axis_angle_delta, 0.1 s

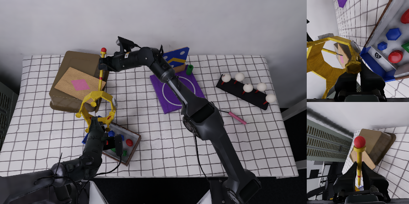R 446 184 203, 18 82 -54, 36 -57 -74, 11. L 233 195 119, 75 9 -66, -66 0 -75, 5. Camera 0 3 850, 41 -2 -91, -1 -100 1

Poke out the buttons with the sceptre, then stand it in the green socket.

right position: 0.2 -0.3 -0.1; rotation: -0.75 0.04 -0.66 0.4; gripper: 0.0
left position: 0.0 2.0 0.3; rotation: 0.85 0.07 -0.52 12.5; gripper: 0.0
